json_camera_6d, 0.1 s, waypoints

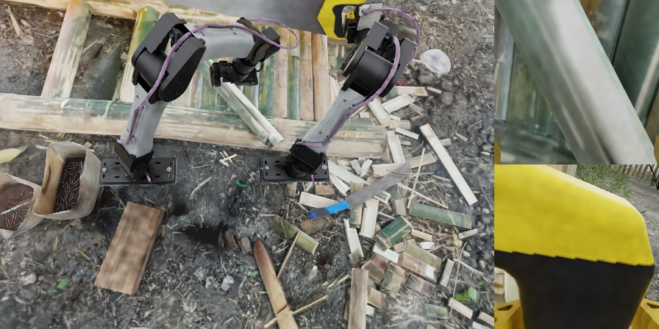R 354 -463 881, 7 -92 38, 98 -1 -19, 53. L -55 -260 901, -32 8 95, 94 -11 32, 86. Camera 988, 9 -27 -96
{"right": {"position": [0.354, -0.463, 0.881], "rotation": [-0.181, -0.389, -0.903, 0.981, -0.010, -0.193], "gripper": 0.053}, "left": {"position": [-0.055, -0.260, 0.901], "rotation": [-0.128, -0.991, 0.038, 0.940, -0.109, 0.323], "gripper": 0.086}}

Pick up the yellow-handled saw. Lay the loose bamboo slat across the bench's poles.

{"right": {"position": [0.355, -0.462, 0.885], "rotation": [-0.174, -0.408, -0.896, 0.982, -0.005, -0.189], "gripper": 0.012}, "left": {"position": [-0.048, -0.265, 0.895], "rotation": [-0.559, -0.783, -0.272, 0.757, -0.616, 0.219], "gripper": 0.086}}
